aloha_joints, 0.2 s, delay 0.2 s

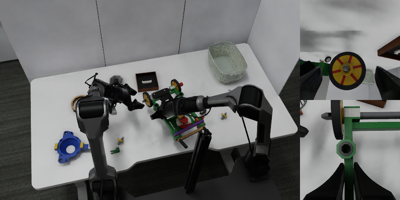R joints 60 107 -67 -39 34 70, 285 27 106, 50 20 -84, 31 -95 -4, 12. L joints -2 108 -65 -58 56 -73, 358 115 121, 8 -72 -69, 97 21 -11, 78. Camera -433 230 1231, 57 -12 -81, -21 -98 0
[-0.033, 1.883, -1.138, -1.020, 0.983, -1.265, 0.78, 1.049, 1.866, -1.162, -0.686, 0.587, 1.227, 0.12]

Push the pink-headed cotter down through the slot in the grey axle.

[-0.003, 1.904, -1.188, -0.928, 0.929, -1.032, 0.75, 1.012, 1.962, -1.331, -0.588, 0.662, 1.241, 0.00]
